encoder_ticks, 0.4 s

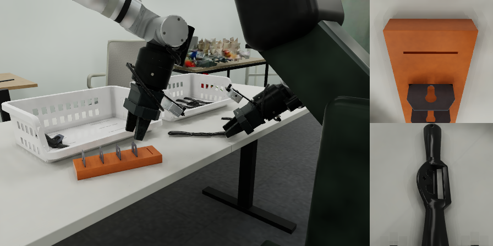R joints -19 -40 95 -88 80 50 25, 97 -66 18, 61 54 -58, 66 -75 0, 46. L joints -69 52 -110 -124 31 83 88, 155 247 85, 11 32 -94, -95 32 0, 57. Camera -387 640 307, 66 -69 -30, -73 -69 0
1833,1595,3127,1042,2960,2614,2328,46,1264,2644,798,635,2398,2990,3044,57

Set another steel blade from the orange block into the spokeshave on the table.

1833,1595,3127,1042,2960,2614,2328,47,1274,2631,793,662,2389,2977,3047,58
